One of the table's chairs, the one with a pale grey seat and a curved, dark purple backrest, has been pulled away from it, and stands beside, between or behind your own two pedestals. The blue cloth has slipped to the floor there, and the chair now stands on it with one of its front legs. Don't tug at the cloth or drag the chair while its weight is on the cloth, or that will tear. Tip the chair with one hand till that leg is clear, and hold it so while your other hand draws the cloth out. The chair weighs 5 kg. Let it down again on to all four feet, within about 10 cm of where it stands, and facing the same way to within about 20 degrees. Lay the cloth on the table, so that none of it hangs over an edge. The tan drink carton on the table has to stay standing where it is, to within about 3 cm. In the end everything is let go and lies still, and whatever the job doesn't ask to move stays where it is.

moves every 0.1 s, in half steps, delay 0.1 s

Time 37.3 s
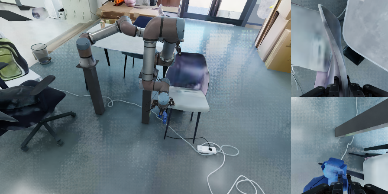C545 R543762476512590542528457586009 L598722634537586464494541591014

hold
hold
hold
hold
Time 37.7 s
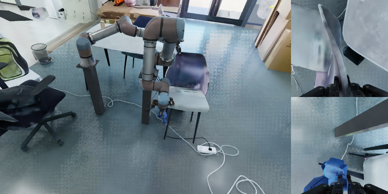C545 R543762475512590542528457586009 L598722634537586464494541591014

hold
hold
hold
hold
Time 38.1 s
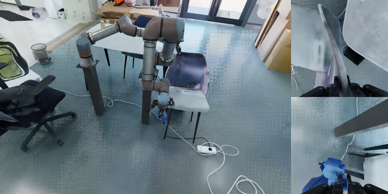C545 R543762475512590542528457586009 L598722634537586464494541591014

hold
hold
hold
hold
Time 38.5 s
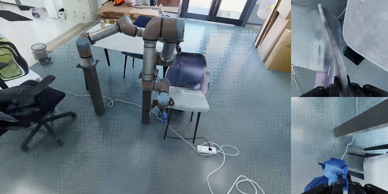C545 R543762476512590542528457586009 L598722634537586464494541591014

hold
hold
hold
hold
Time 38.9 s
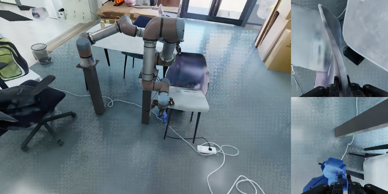C545 R543762476512590542528457586009 L598722634537586464494541591014

hold
hold
hold
hold
